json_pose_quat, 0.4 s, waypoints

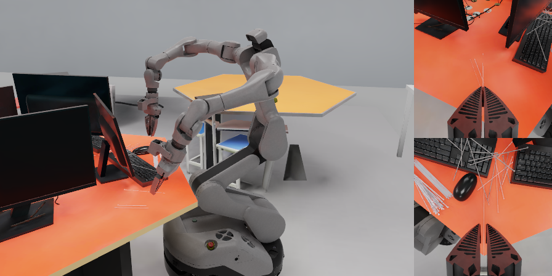R 346 -312 62, 9 7 -99, 61 -79 0, 15. L 442 426 77, 37 -27 -89, -63 -78 -3, 1. Base. Camera 621 1833 814, -26 -90 -34, -96 27 0
{"right": {"position": [0.346, -0.312, 0.062], "rotation": [0.019, -0.945, -0.323, -0.052], "gripper": 0.015}, "left": {"position": [0.442, 0.426, 0.077], "rotation": [0.065, 0.914, -0.329, 0.228], "gripper": 0.001}, "base": [0.000, 0.000, 0.000]}

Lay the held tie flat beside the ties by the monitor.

{"right": {"position": [0.344, -0.313, 0.030], "rotation": [0.020, -0.946, -0.321, -0.051], "gripper": 0.017}, "left": {"position": [0.494, 0.435, 0.049], "rotation": [0.047, 0.946, -0.159, 0.279], "gripper": 0.000}, "base": [0.000, 0.000, -0.001]}
